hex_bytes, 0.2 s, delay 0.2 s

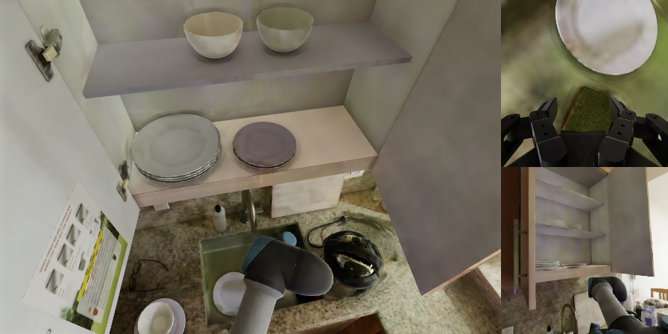R 64 1370 491, -36 92 -13, -81 -24 53, 62. Camera 1455, 0 76 65, 100 0 0

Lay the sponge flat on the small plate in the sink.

7B08287EC8387BA8CB1F8
